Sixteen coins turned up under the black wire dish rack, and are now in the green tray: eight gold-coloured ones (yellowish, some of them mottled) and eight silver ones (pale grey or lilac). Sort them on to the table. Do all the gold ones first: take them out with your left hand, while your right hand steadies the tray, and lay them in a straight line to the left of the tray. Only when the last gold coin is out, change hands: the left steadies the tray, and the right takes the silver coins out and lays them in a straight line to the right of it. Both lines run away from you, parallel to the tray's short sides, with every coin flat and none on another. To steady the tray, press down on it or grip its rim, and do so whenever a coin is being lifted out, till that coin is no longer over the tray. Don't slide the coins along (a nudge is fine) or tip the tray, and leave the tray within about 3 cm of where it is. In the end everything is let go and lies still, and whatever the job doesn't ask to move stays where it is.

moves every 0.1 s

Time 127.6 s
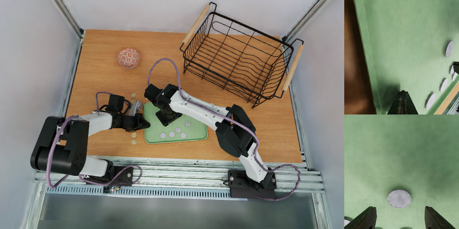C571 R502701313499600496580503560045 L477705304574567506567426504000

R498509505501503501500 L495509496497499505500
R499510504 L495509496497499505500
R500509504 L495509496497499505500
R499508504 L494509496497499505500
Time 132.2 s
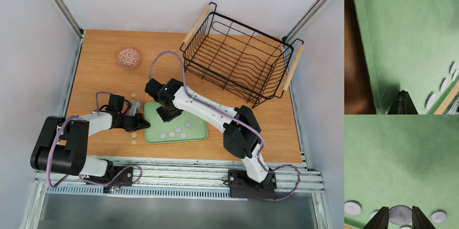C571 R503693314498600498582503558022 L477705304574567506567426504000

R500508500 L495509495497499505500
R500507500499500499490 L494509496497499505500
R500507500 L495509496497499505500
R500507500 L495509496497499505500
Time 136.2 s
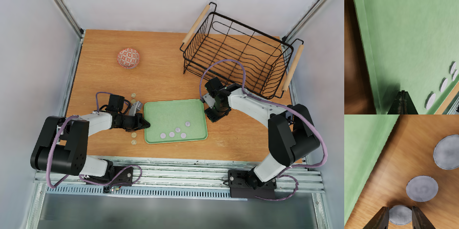C571 R554705318498600496581504559023 L477705304574567506567426504000

R500502501500500500515 L494509496497499505500
R500502501500500500512 L494509496497499505500
R500502501 L495509496497499505500
R500502501 L495509496497499505500
R500502501 L495509495497499505500
R500501501 L494509496497499505500
L495509496497499505500
R500488501 L495509496497499505500
R500475501 L495509495497499505500
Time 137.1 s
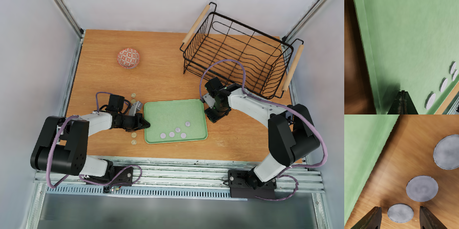C571 R554705317498600496581504559036 L477705304574567506567426504000

R489463498501500500510 L494509496497499505500
R477453498502499501510 L494509496497499505500
R450457493503498502507 L495509496497499505500
R432467486503498502500 L495509495497499505500
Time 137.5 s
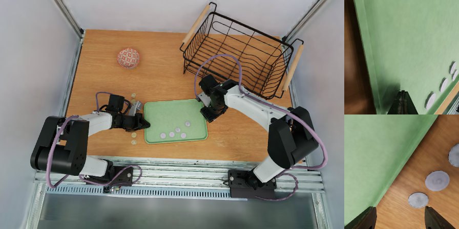C571 R546697316498600496578504563045 L477705304574567506567426504000

R426484481502499501500 L495509495497499505500
R430501479500501500500 L495509496497499505500
R456517487498503499500 L495509496497499505500
R476523495499504499500 L495509496497499505500
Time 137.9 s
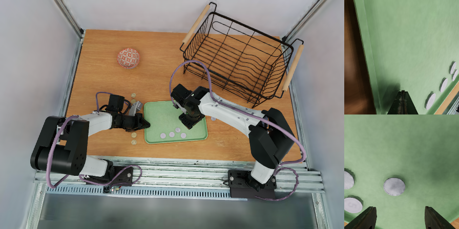C571 R525699309500600495573503568045 L477705304574567506567426504000

R490518503501505501500 L494509496497499505500
R493514508502505502500 L494509496497499505500
R496511506502503502500 L494509496497499505500
R498511504 L495509495497499505500
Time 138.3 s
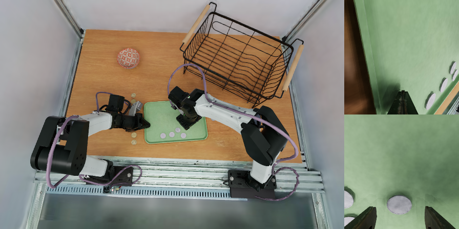C571 R524703310499600496575503566045 L477705304574567506567426504000

R500510502 L495509495497499505500
R500508502 L495509495497499505500
R500505502 L495509496497499505500
R500504502 L495509496497499505500
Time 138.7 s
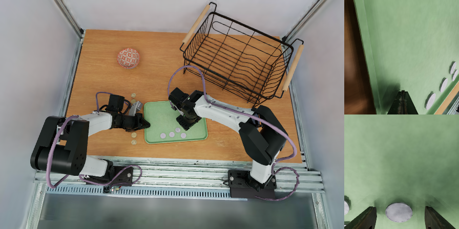C571 R523705310498600497575503566045 L477705304574567506567426504000

R500502502 L495509496497499505500
R500502502 L494509496497499505500
R501502501 L494509496497499505500
R501502501 L495509496497499505500
R501502501 L495509495497499505500
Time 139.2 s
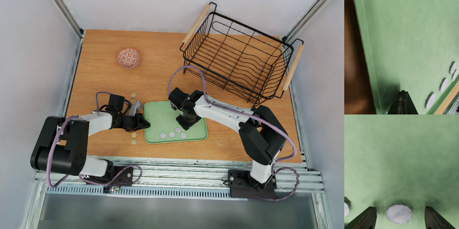C571 R523705310498600497575503566045 L477705304574567506567426504000

R501502501 L495509495497499505500
R501502501 L494509496497499505500
R501502501 L495509496497499505500
R501502501 L495509496497499505500
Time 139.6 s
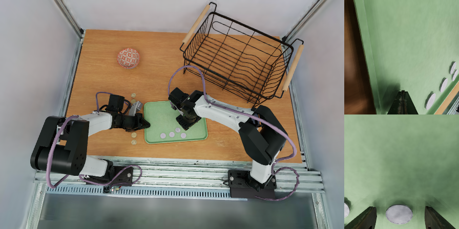C571 R523705310498600497576503565045 L477705304574567506567426504000

L495509495497499505500
L495509496497499505500
R501501501500501500470 L494509496497499505500
R501501501500501500470 L494509496497499505500
R500501500499500500480 L494509496497499505500
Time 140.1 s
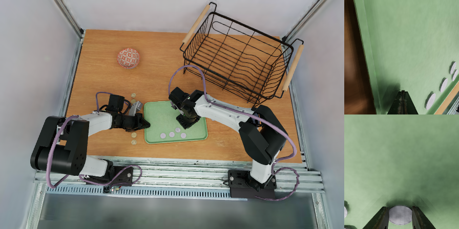C571 R524705311498600497576503565022 L477705304574567506567426504000

R500501499499500500493 L495509495497499505500
R500501499499500500493 L495509495497499505500
R500501499499500500493 L495509495497499505500
R500488499 L495509496497499505500
R500474499 L495509496497499505500
R503466499 L495509496497499505500
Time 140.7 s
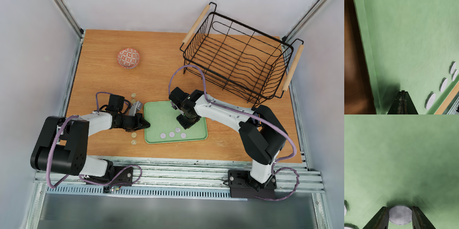C571 R524704310499600496576503564022 L477705304574567506567426504000

R504459501 L495509496497499505500
R502463502 L494509496497499505500
R499467502503499503490 L494509496497499505500
R496469502504498504490 L494509496497499505500
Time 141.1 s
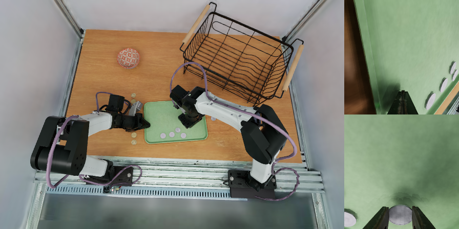C571 R527702310503600493577502563022 L477705304574567506567426504000

R493470504505498505504 L495509495497499505500
R492470504505498506500 L495509495497499505500
R491470505505498506490 L495509495497499505500
R491472505505498506490 L495509495497499505500
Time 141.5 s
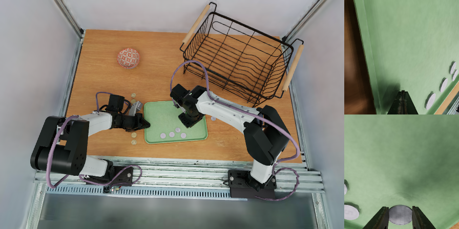C571 R526698310501600495577503563022 L477705304574567506567426504000

R493479504504499505490 L495509496497499505500
R497490501502499502504 L495509496497499505500
L495509496497499505500
R501505498499499499490 L494509496497499505500
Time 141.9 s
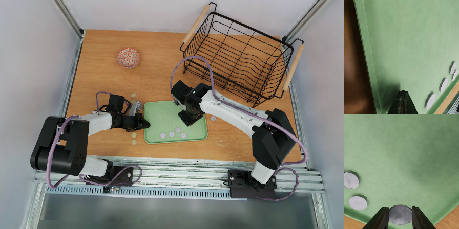C571 R525693311498600497577503564022 L477705304574567506567426504000

R500505499 L494509496497499505500
R500505499 L494509496497499505500
R500505500499500499504 L495509495497499505500
R500504500 L495509495497499505500
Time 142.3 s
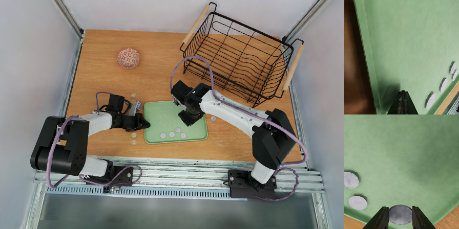C571 R525693311498600497577503564022 L477705304574567506567426504000

R500504500499500499490 L495509495497499505500
R500504500 L495509496497499505500
R500504500 L495509496497499505500
R500504500500500499504 L495509496497499505500
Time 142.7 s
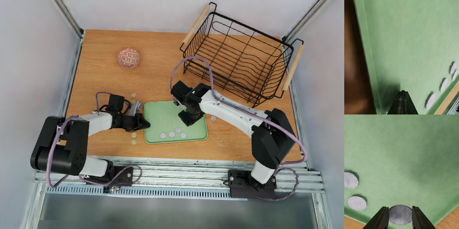C571 R525694311499600497577503564022 L477705304574567506567426504000

R500502500 L495509496497499505500
R500500500500500500490 L494509496497499505500
L494509496497499505500
R516499500500502500490 L495509496497499505500
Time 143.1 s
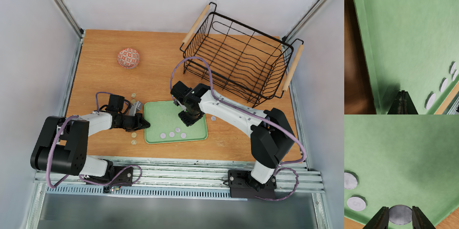C571 R525694311499600497577503564022 L477705304574567506567426504000

R533498500500504500504 L495509495497499505500
R557497500500506500500 L495509495497499505500
R575491500501508501490 L494509496497499505500
R571495503503508503490 L495509496497499505500
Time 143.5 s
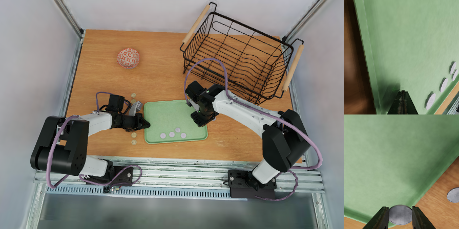C571 R542695310501600494581503558022 L477705304574567506567426504000

R562505502504506503490 L495509496497499505500
R537520500503504502504 L495509495497499505500
R519528499502504501500 L494509496497499505500
R505523502503502502490 L494509496497499505500
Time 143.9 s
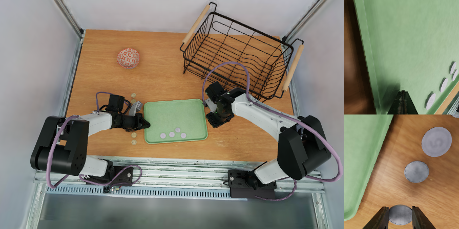C571 R555700309499600495585503552022 L477705304574567506567426504000

R501519503503501502490 L495509496497499505500
R501516500 L495509495497499505500
R502514497500501500504 L495509495497499505500
R503511496 L495509496497499505500
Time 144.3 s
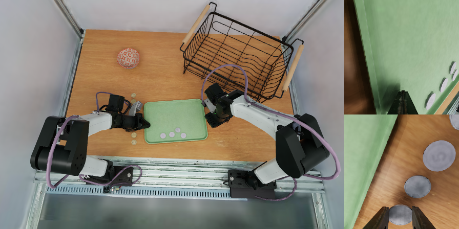C571 R554703311497600498585503552022 L477705304574567506567426504000

R504509495499501500490 L495509496497499505500
R504507495 L495509496497499505500
R504507494 L494509496497499505500
R505506493498501499504 L494509496497499505500
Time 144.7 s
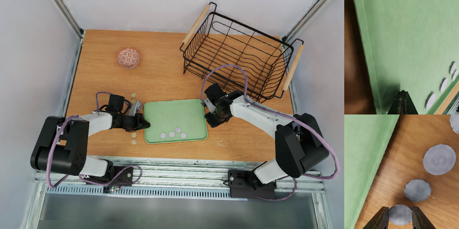C571 R554703311497600499585503552023 L477705304574567506567426504000

R505506493498501499490 L495509496497499505500
R505505494498501499493 L495509495497499505500
R503503497499500499493 L495509495497499505500
R501501499500500500493 L494509496497499505500
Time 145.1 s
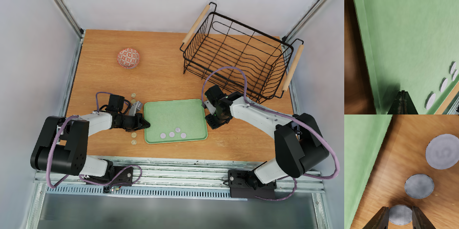C571 R555704310498600497585503552023 L477705304574567506567426504000

L495509496497499505500
L495509496497499505500
L495509495497499505500
L495509496497499505500
L495509496497499505500
R501501501 L495509496497499505500
R501503501 L494509496497499505500
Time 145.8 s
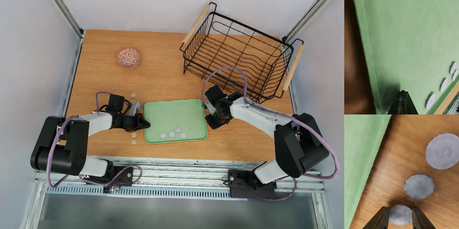C571 R555705310498600497585503552023 L477705304574567506567426504000

R500503500500500500514 L494509496497499505500
R500503500500500500514 L494509496497499505500
R500501500499500500512 L495509495497499505500
L495509495497499505500
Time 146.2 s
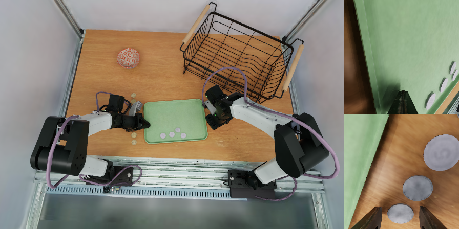C571 R555705310497600498585503552035 L477705304574567506567426504000

R500488499 L495509495497499505500
R499474499 L495509496497499505500
R488463498500490500512 L495509496497499505500
R476453499502480501512 L495509496497499505500
R450459496503468502508 L494509496497499505500
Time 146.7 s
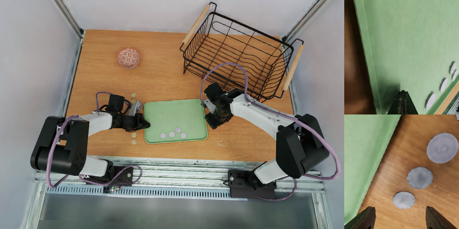C571 R552699310499600496581504558047 L477705304574567506567426504000

R431469488502460502500 L494509496497499505500
R420482483501455500500 L494509496497499505500
R419493482499455499500 L495509495497499505500
R427502484499456498500 L495509495497499505500
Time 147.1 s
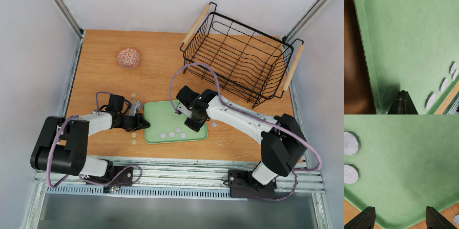C571 R526695307499600496548504587047 L477705304574567506567426504000

R432505486500456499500 L495509495497499505500
R454511491500459500500 L495509496497499505500
R472517494500461500500 L495509496497499505500
R489517498500472500500 L495509496497499505500
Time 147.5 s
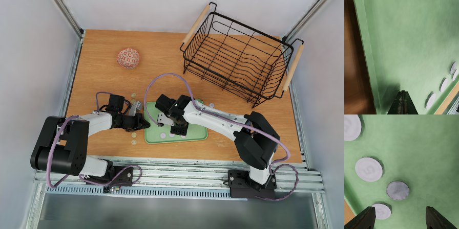C571 R512700303502600494512505599047 L477705304574567506567426504000

R492514502501482501500 L495509496497499505500
R494511502502490502500 L495509496497499505500
R496510500501494501500 L494509496497499505500
R498510499501496500500 L494509496497499505500
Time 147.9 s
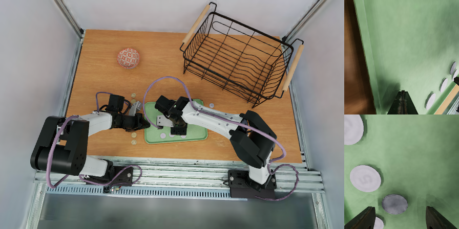C571 R511704304501600495502505600047 L477705304574567506567426504000

R497508500 L494509496497499505500
R498506499 L495509495497499505500
R499504499 L495509495497499505500
R499502498 L495509495497499505500
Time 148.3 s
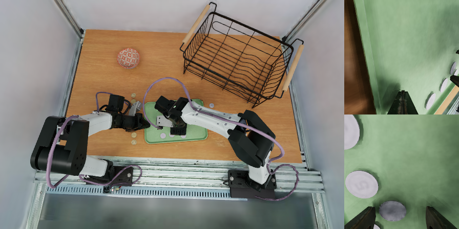C571 R510705304501600496501504600047 L477705304574567506567426504000

R499502498 L495509496497499505500
R500502498 L495509496497499505500
R500502498 L495509496497499505500
R501502499 L494509496497499505500
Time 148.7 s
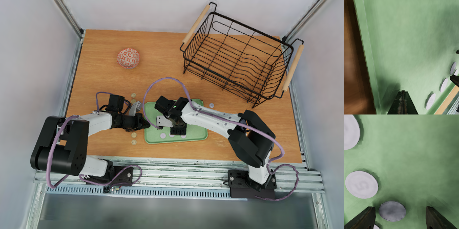C571 R510705304500600496500504600047 L477705304574567506567426504000

R501502499 L494509496497499505500
R501502499 L495509496497499505500
L495509495497499505500
L495509495497499505500
L494509496497499505500
L495509496497499505500
R501502499499500500468 L495509496497499505500
R501501499499500500468 L495509495497499505500
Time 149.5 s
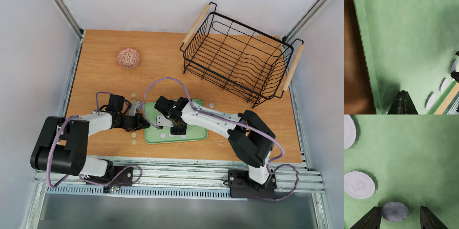C571 R510705305501600497500503600030 L477705304574567506567426504000

R501501498499500500479 L494509496497499505500
R501501498499500499493 L494509496497499505500
R501501498499500499493 L495509496497499505500
R501501498499501499493 L495509495497499505500
R501488498 L495509495497499505500
R501474498 L495509496497499505500
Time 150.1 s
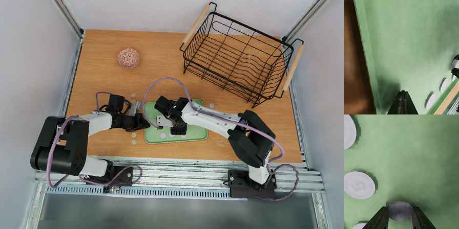C571 R510705304501600497500503600023 L477705304574567506567426504000

R503466499 L495509496497499505500
R504458500 L495509496497499505500
R498460504502500504490 L494509496497499505500
R494463507503501506490 L494509496497499505500
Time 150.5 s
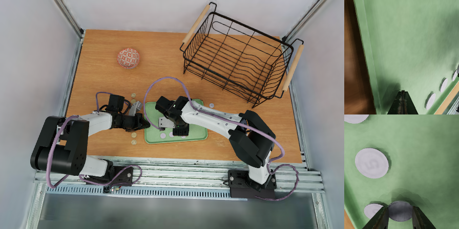C571 R514703302507599492500508600023 L477705304574567506567426504000

R490466508504500507490 L495509496497499505500
R488467508504500508490 L495509495497499505500
R486468509505500509490 L495509495497499505500
R486468510505501509490 L494509496497499505500
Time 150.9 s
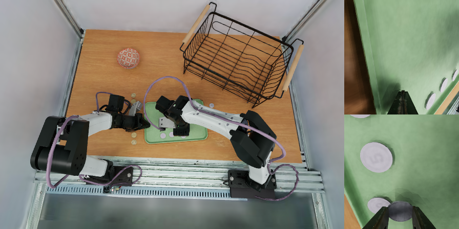C571 R514701302507599492500508600023 L477705304574567506567426504000

R487471509505501508490 L495509496497499505500
R491479506504500506490 L495509496497499505500
R497492502 L495509495497499505500
R502503499 L494509496497499505500
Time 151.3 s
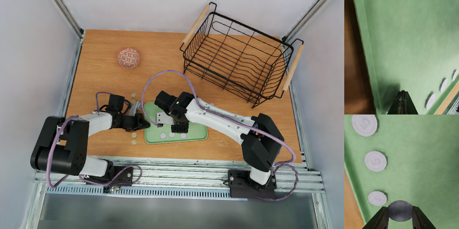C571 R511693304500600497499503600023 L477705304574567506567426504000

R502506499 L494509496497499505500
R502506499 L495509496497499505500
R502506499 L495509495497499505500
R502506499 L495509495497499505500
R502506499 L495509496497499505500
R502506499 L495509496497499505500
R502506499 L495509496497499505500
R502505499 L494509496497499505500
R502505499 L494509496497499505500
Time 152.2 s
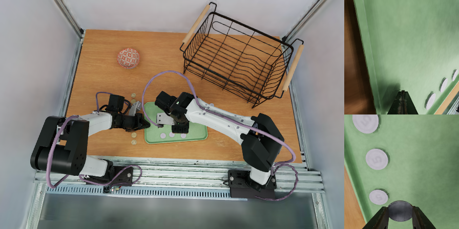C571 R511693304500600496499504600023 L477705304574567506567426504000

R501504500 L495509496497499505500
R500503500 L495509495497499505500
R500502501 L495509495497499505500
L494509496497499505500
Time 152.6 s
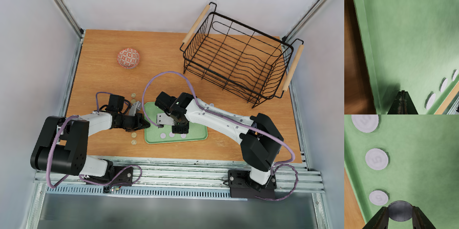C571 R511694303501600496499504600023 L477705304574567506567426504000

L495509496497499505500
L495509496497499505500
L495509495497499505500
R516499500500509500490 L494509496497499505500
R533498500500517500490 L494509496497499505500
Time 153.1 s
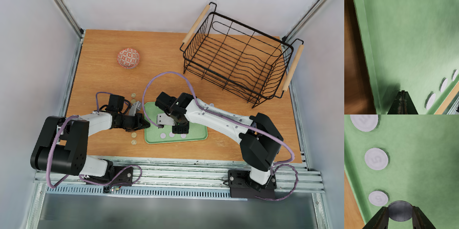C571 R513696303503600495501505600023 L477705304574567506567426504000

R558496499500527500490 L495509496497499505500
R569484502502534503490 L495509495497499505500
R571477505505538505490 L495509495497499505500
R570478505506539506490 L495509496497499505500
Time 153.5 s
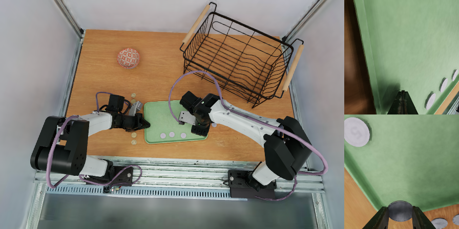C571 R538696302503600493531506595023 L477705304574567506567426504000

R563495502505539504490 L495509496497499505500
R556510500503539503490 L495509496497499505500
R533521501503536502490 L494509496497499505500
R514524503503533502490 L494509496497499505500
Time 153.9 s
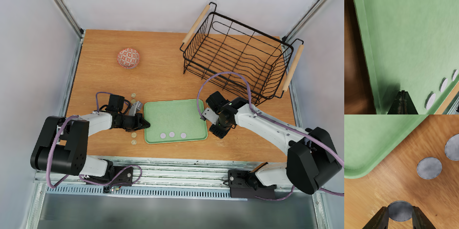C571 R557699300501600492563505577023 L477705304574567506567426504000

R498518506505523503490 L494509496497499505500
R494514507505515503490 L495509495497499505500
R494511505503509502490 L495509495497499505500
R496508503502505502490 L495509495497499505500
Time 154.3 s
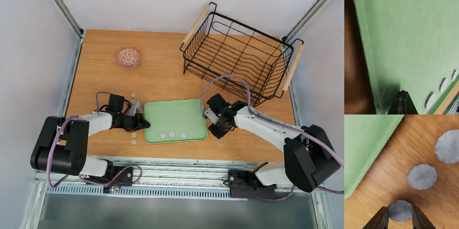C571 R557704301499600496573503568023 L477705304574567506567426504000

R497504502501504501490 L495509496497499505500
R498502501501503501490 L495509496497499505500
R498501500 L495509496497499505500
L495509496497499505500
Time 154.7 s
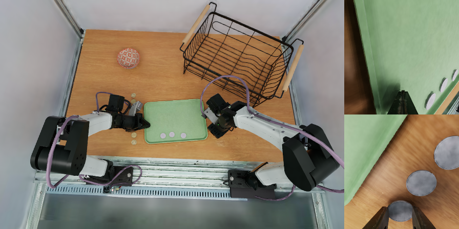C571 R557705301498600497574503567023 L477705304574567506567426504000

L495509496497499505500
L494509496497499505500
L494509496497499505500
L494509496497499505500
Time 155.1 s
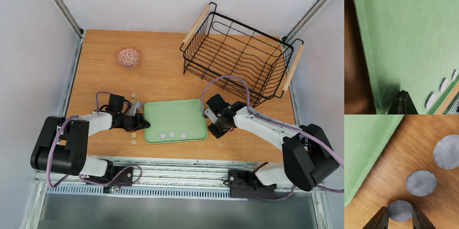C571 R557705301498600497575503566023 L477705304574567506567426504000

L495509495497499505500
L495509495497499505500
L495509495497499505500
L495509496497499505500
L495509496497499505500
L495509496497499505500
L494509496497499505500
R500501500 L494509496497499505500
R500503500 L494509496497499505500
R500502500500500500514 L495509495497499505500
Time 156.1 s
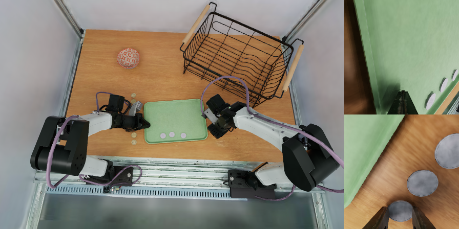C571 R557705301498600497575503566023 L477705304574567506567426504000

R500502500500500500514 L495509495497499505500
R500501501500500500512 L495509495497499505500
R500500501 L495509496497499505500
R500487500 L495509496497499505500
R500474500 L495509496497499505500
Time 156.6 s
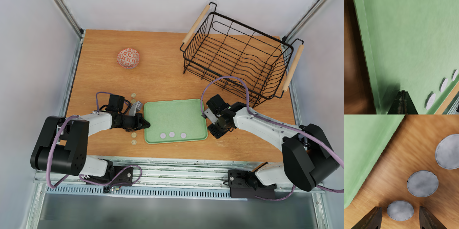C571 R557705301499600496575503566035 L477705304574567506567426504000

R491463499500504500508 L495509496497499505500
R480453501502508501508 L494509496497499505500
R456460499503514501505 L494509496497499505500
R441473492501519501500 L494509496497499505500
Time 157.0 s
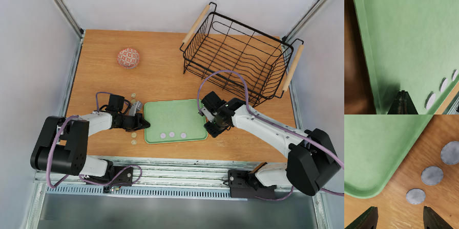C571 R548695300498600498578503562042 L477705304574567506567426504000

R431485488500522500500 L495509495497499505500
R429495487498525499500 L495509495497499505500
R435502490499528499500 L495509495497499505500
R440506493500529499500 L495509496497499505500
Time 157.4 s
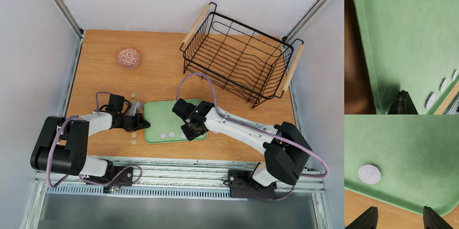C571 R526696295498600497587503549042 L477705304574567506567426504000

R461512498501527500500 L495509496497499505500
R478517502501525500500 L495509496497499505500
R492516505501519500500 L495509496497499505500
R495514507502513501500 L495509496497499505500
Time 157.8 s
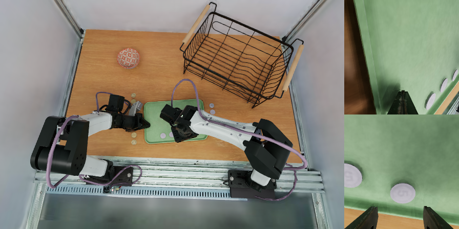C571 R519701293499600497595502531042 L477705304574567506567426504000

R498513506501507501500 L494509496497499505500
R500513505501504500500 L494509496497499505500
R501510504 L494509496497499505500
R501509504 L495509495497499505500
